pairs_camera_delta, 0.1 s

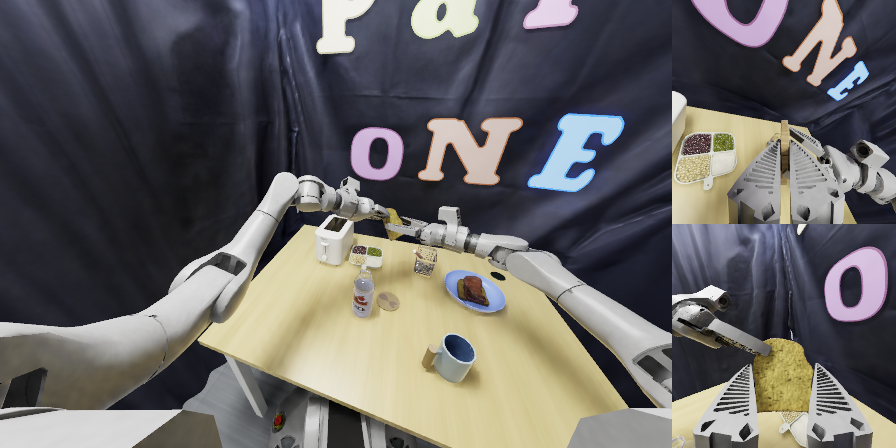R 231 -5 749, -71 -24 66, 70 -23 68, 105. L 186 -30 733, 78 16 61, 63 -26 -73, 13. Base. Camera 660, 0 -87 -50

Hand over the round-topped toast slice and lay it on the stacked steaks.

R: rotation rx=+0.0 ry=-0.1 rz=+0.0 grip=-2 | L: position x=+0 y=+0 z=+0 rotation rx=+0.0 ry=+0.1 rz=+0.0 grip=+18 | base forward=+0 left=+0 turn_left=+0.0
